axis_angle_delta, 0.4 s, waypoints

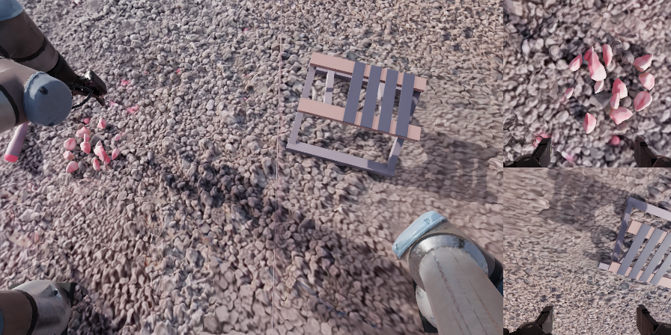R 380 -539 418, 47 2 -88, -2 100 1, 88. L 483 397 107, 0 0 -100, -24 97 0, 88. Camera 66 -5 764, 34 -2 -94, -3 -100 1

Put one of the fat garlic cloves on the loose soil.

left position: 0.0 0.0 -1.9; rotation: 0.00 0.00 -1.00 4.9; gripper: 4.8
